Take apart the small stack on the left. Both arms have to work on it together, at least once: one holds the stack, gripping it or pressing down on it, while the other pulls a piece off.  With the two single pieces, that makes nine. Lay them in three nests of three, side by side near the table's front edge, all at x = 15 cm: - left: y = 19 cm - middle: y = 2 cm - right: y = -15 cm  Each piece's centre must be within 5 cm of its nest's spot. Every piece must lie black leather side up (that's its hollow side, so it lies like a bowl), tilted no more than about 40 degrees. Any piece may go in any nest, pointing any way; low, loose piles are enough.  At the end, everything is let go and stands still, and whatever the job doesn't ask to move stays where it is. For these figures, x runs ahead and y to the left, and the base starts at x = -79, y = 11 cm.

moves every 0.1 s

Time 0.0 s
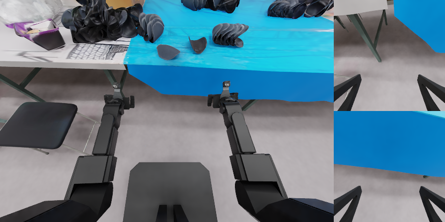C561 R573632348511553584599484497100e578609230 L435634346489555583599513504099e431609229

R498497495500499500460 L500498499500501500460
R496493490500497500460 L502495498500502499460
R492485480500494501460 L502491494500502500460
R491481471499492501466 L502485492500503500466
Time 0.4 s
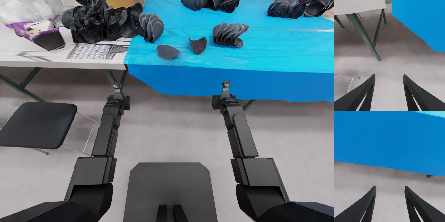C561 R570630345506555583599487501048e578609228 L436634345490556582599513503049e431609228

R498483477500494499482 L500486495501503500482
R498480479501494498495 L499484496502503500495
R493478475500493500500 L501485493500503499500
R492475468500492500500 L500483491500503499500
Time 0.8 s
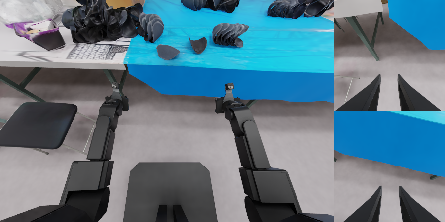C561 R566623334496557582599489512029e583608219 L437630342494557582599512498030e429609226

R497484478500495499500 L499486496
R498481480501495499500 L497485496502502500500
R494479475500493500500 L499485493501503500500
R494475469501492499500 L498482491501503500500
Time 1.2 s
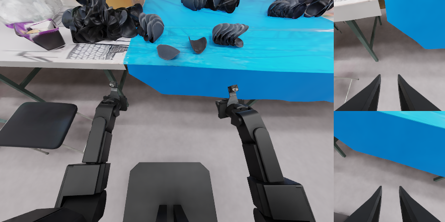C561 R562616325488558581597491521029e587606213 L437626339497557582599512495030e427609223

R497483478501495499500 L498486495
R496482480501495499500 L499486496501502500500
R493479475499493500500 L500486493500503500500
R493476468500492499500 L499482491501504500500
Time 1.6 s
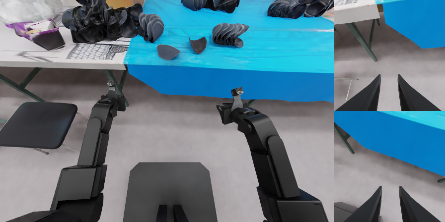C561 R559610316480559578595493529029e590604206 L438622337500558582599511492030e426608222

R497482479501495499500 L498486494
R495483479500494499500 L498486495501502500500
R492480474500492500500 L500485493500503500500
R492477468500492499500 L499482491501503500500
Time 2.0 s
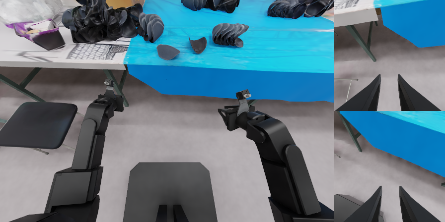C561 R556604306473560575592495538029e594601201 L438618334503558581599510489030e423607220

R496485478500495499500 L498486494
R494482480501494500500 L499486494501503500500
R493480474500493500500 L501485493500504500500
R492477468500492499500 L498482492501503501500
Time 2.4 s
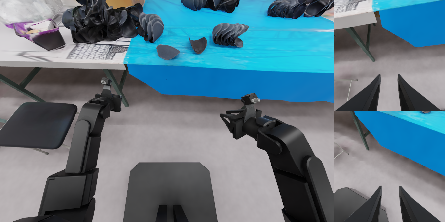C561 R552597297465560572589497545029e598597196 L438614332506558581598510485030e421606218

R494484478500494499500 L500486495
R494483480501494498500 L500487494501503500500
R492481474500492500500 L501486492500503499500
R490476467500491500500 L499482491500503500500
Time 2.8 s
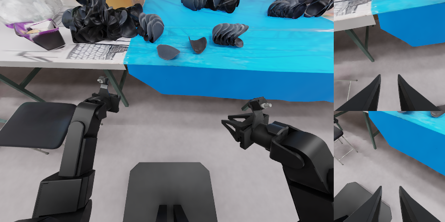C561 R549591288458561567584500554029e602593192 L439610329510559580598508482030e419605217

R495484478500494498500e504492488 L500486494
R493482480501494499500e502495491 L499484493501503501500
R492478476500494501500 L501483490500504500500
R491480476501494500500 L500482491502504501500
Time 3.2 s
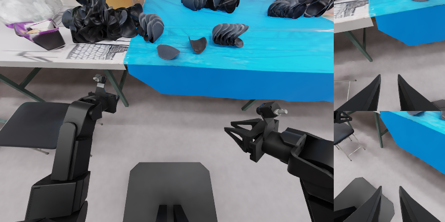C561 R546584279452561563580501561029e601592189 L440605326513559579597508478030e417604216

R494481481501495499500 L501480490501504500500
R495481484500496500500 L502479487500505499500
R497477500505503503500 L501478487502505501500
R500479511507507504500 L500483491501503501500
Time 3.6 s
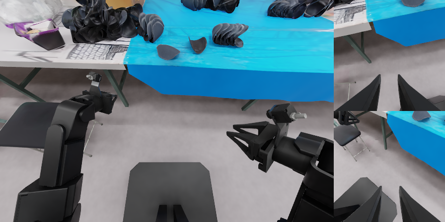C561 R543578275448560561577503564029e578603190 L440600322517560579596507474030e414602214

R505492498500499496500 L501486490499504500500
R503489497 L501481494500503500500
R502489498 L499480491501503501500
R502489498 L501480493
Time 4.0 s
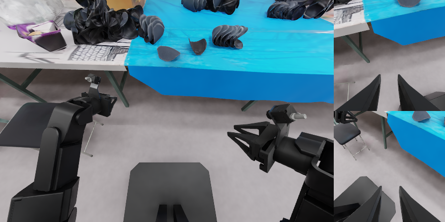C561 R551571277448561560577502564029e587596192 L448593321521560577595506470030e419594214

R502489498 L501481490500504500500
R502489498 L501480494
R502490498 L500480491500503501500
R502489498 L501480494
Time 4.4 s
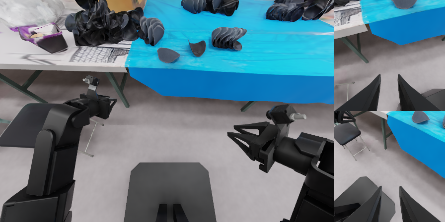C560 R543575276448561560576501564029e580599190 L441595317523560576594505467030e410597211

R502489498 L501480491500503500500
R502488498 L501480493
R502489498 L500480490500504501500
R502488498 L501479493501503501500
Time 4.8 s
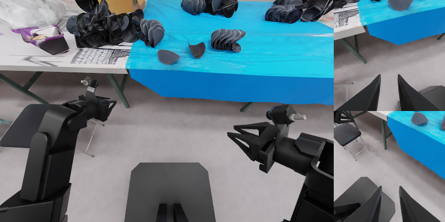C560 R545575278449560561577501564029e581600192 L443595317527561575593504463030e409596212

R502489498 L500479491501503501500
R502488498 L502479493500503500500
R502489498 L501479491500504500500
R502488498 L501479494501503500500
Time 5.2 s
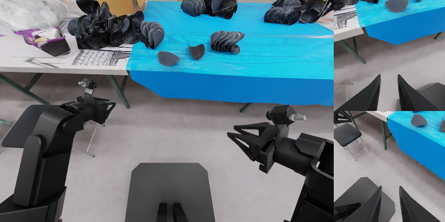C560 R547574280448560561577501564029e583598195 L446593317529561574592503461030e410594212

R502489498 L500480490500503501500
R502488498 L501479493500503500500
R502489498 L502475491500504500500
R502488499e508487501 L502479494501503500500
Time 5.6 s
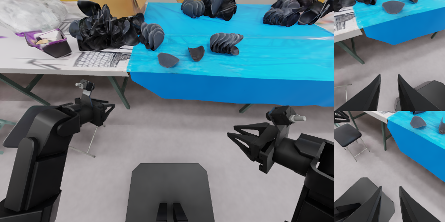C560 R542576276449561561577501564029e579600190 L441593310532561572591502458030e403594206

R502489499e508487501 L501476491501504501500
R501487499 L501482493500503501500
R500488499 L501480491501504501500
R499488499 L502485493500503500500
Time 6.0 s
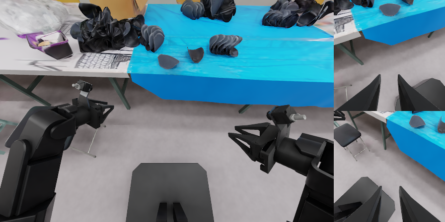C560 R547577277449562560577502563029e584600191 L446593309535561571589502455030e406593206

R500488499 L501481490500504501500
R499488499 L501484493501503501500
R499489499 L502480490500504501500
R499488499 L502484493
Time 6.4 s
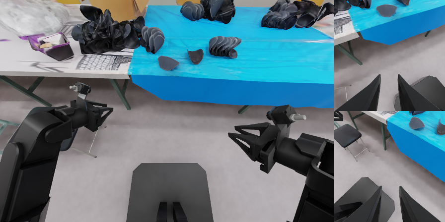C560 R549578279449561560577501564029e587601193 L449592307537562569588501452030e406592204

R500489499 L502479491501504500500
R500488499 L501484493
R499487501e506486498 L502481491501504501500
R500487500e498492501 L501487493
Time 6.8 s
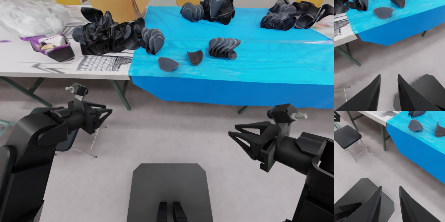C560 R546575279449561560577501564029e584599194 L446588304540562568586500449030e401587203

R499489497 L501480491500504501500
R499485499 L502483493
R500487500 L502482492501503501500
R500487500 L502486494
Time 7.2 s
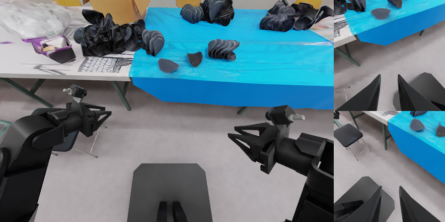C560 R544579277449562559576501565029e581602192 L444591301542562566584500446030e398589201

R500488500 L502484492500503500500
R500489500 L502487494e500493498
R500491500 L501488495e500494499
R500492500 L502488497502502500500
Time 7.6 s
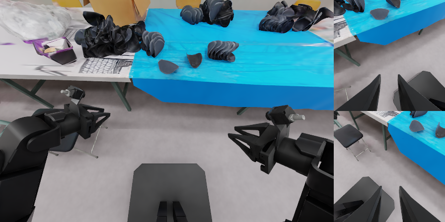C560 R547580277449562559576501565029e584603192 L447591299543563565583500445030e400589199

R500493500 L503491497
R500495500 L503493497
R500496500 L503495498
R500497500 L503495498
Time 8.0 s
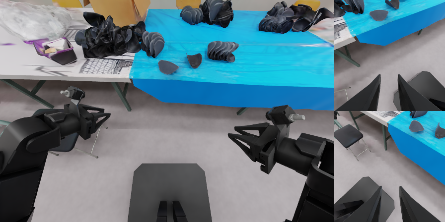C560 R547580277449562559576501565029e584603192 L447591299544562565583500444030e400589199

R500497500 L502495498
R500496500 L502496498
R500497500 L501497499
R500498500 L501498499
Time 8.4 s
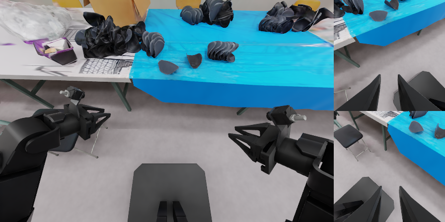C560 R547579277449562560576501565029e584603192 L448591298544562565583500444030e400589199

L501497500
L500498500
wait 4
B505499501
B510498502
B515498503
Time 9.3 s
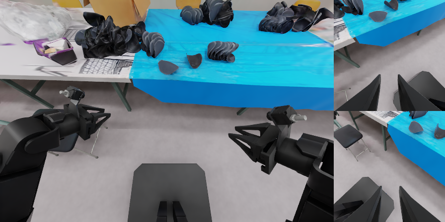C560 R547579277449562560576500565029e584603193 L448590299544562565582500443030e400589199

B518497503
B520497504
B520496504
B520496503
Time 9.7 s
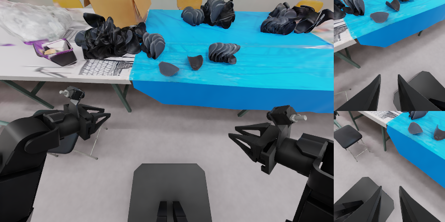C560 R545576278449562560576500565029e582600193 L446587299544562565582500443030e399586200

B520496503
B520496503
B520497504
B520497504
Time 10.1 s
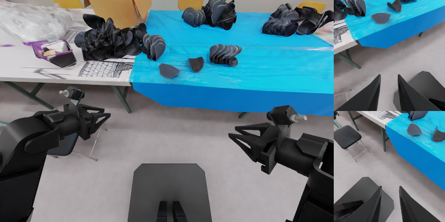C560 R542580277450562560577500564029e579604192 L443591299545562565582500443030e395589200

B520497504
B520497504
B520496504
B520496503
